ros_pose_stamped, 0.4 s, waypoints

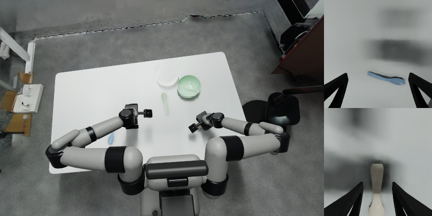R 290 -228 27, 0 0 -100, 88 47 0, 43. L 314 184 160, 4 2 -100, -100 0 -4, 89. Camera -36 42 1232, 35 -2 -94, -7 -100 -1
right_pose: {position: {x: 0.2897, y: -0.2281, z: 0.0272}, orientation: {x: 0.517, y: 0.856, z: 0.002, w: 0.001}}
right_gripper: {position: 0.0430}
left_pose: {position: {x: 0.3136, y: 0.1843, z: 0.1596}, orientation: {x: -0.706, y: 0.707, z: -0.008, w: 0.021}}
left_gripper: {position: 0.0890}

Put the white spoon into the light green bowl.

right_pose: {position: {x: 0.2874, y: -0.2273, z: 0.0112}, orientation: {x: 0.518, y: 0.855, z: 0.003, w: 0.000}}
right_gripper: {position: 0.0437}
